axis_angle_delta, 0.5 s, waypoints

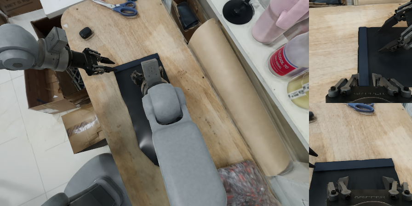R 622 213 29, 34 58 -74, 86 -51 0, 70. L 544 303 44, 57 -30 -76, -45 -89 0, 27. Camera 448 -1 622, 16 15 -97, 68 -73 0

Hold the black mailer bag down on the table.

right position: -0.1 -0.1 -0.9; rotation: -0.38 0.89 0.25 0.3
left position: 0.1 0.1 -2.0; rotation: 0.60 0.27 0.75 0.4; gripper: 2.7
